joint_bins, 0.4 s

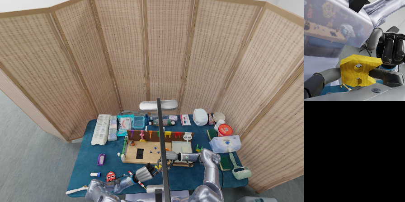R joints 60 -96 -17 -49 -115 102 65, 230 -37 232, -82 53 -23, 35 77 53, 43, tips -13 95 124, -23 136 135, -28 81 85, -45 82 78, -63 85 73. L joints -30 -108 -9 -63 144 101 36, 227 -6 246, 39 -85 -37, -22 -47 85, 81, tips -1 75 139, 11 148 149, 16 84 79, 34 90 74, 51 88 66. Camera -105 22 1252, 69 -2 -73, -5 -100 -2

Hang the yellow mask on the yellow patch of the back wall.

128 128 128 128 128 128 128 0 128 128 128 128 128 128 128 128 128 128 128 128 128 128 128 124 121 126 136 126 127 126 194 128 128 128 128 128 128 128 128 128 128 128 128 128 128 128
